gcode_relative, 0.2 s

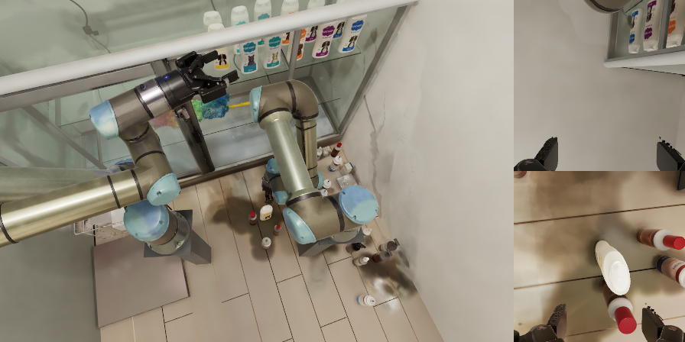R 248 -77 307, -10 11 -99, -99 -9 9, 69. L 296 42 1169, 51 -86 0, 86 50 -9, 87. Camera -210 6 1642, 41 -3 -91, -7 -100 0

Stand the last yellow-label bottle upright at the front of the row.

T1 G91 G1 X-20.0 Y-4.0 Z-22.2 A-3.2 B-3.1 C5.5 S68.4
T2 G91 G1 X0.0 Y0.0 Z0.0 A0.0 B0.0 C0.0 S87.6
